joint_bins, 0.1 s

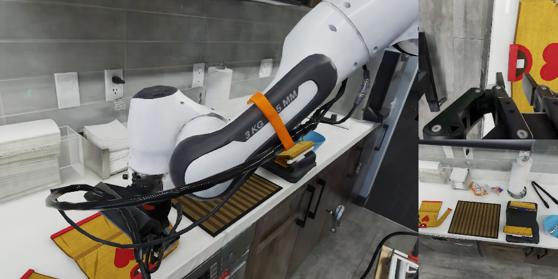R joints 25 21 9 -116 -6 137 130, 506 330 73, 0 0 -100, 100 -5 0, 28. Camera 181 638 538, 52 -75 -41, -79 -60 11

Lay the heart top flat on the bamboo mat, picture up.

128 128 128 128 128 128 128 80
